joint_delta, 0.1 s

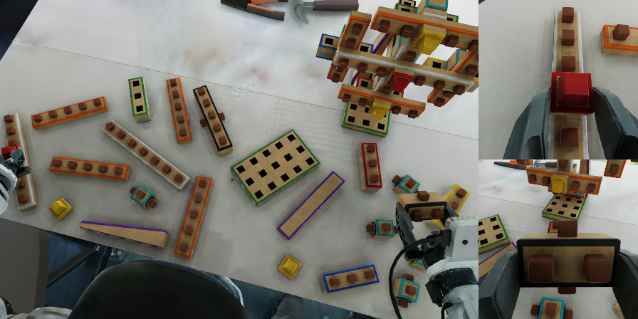R joints 26 -106 22 -14 96 -42 11, 295 -279 143, 90 29 -31, 30 -95 0, 63. L joints 5 57 30 13 -64 40 11, 247 476 39, 65 46 -60, 59 -81 3, 31. Camera 90 -33 687, 37 9 -92, 24 -97 0

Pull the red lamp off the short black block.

R500500500500500500500459 L499498490516504502491469
